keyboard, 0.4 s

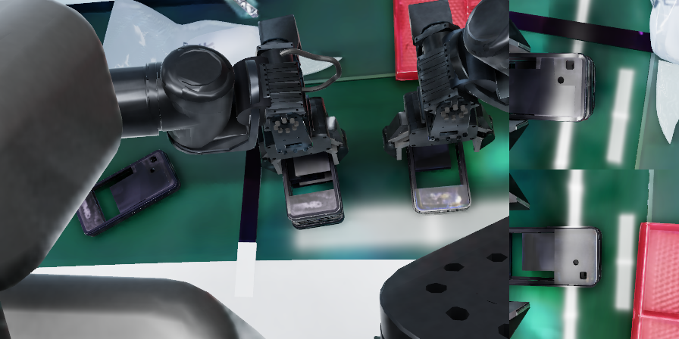R 70 834 355, 0 100 0, 100 0 2, 94. L -103 818 349, 0 100 -1, 100 0 10, 73. Camera 879, -19 91 38, 98 21 0

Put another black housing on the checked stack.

R> d5 r14 s2 L> a47 r8 s2 e12 x12
